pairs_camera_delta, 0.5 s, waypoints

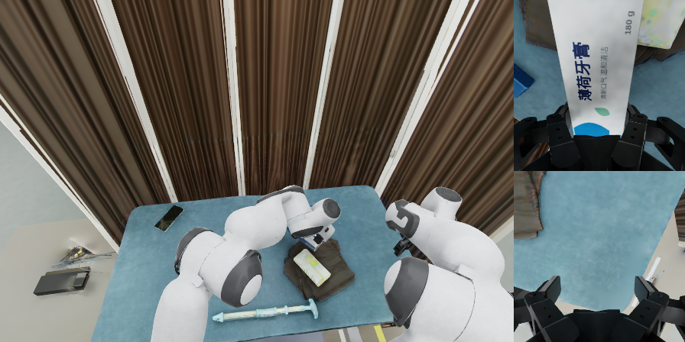R 572 301 1009, 2 71 70, 90 -31 29, 85. L 186 256 1160, -19 41 89, -69 59 -41, 55. Camera 1138, -1 -71 -71

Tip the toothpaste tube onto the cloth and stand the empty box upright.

R: position x=+0 y=+0 z=+0 rotation rx=-0.1 ry=+0.0 rz=+0.0 grip=+1 | L: position x=+63 y=+27 z=+20 rotation rx=+2.6 ry=+3.7 rz=+8.6 grip=-1
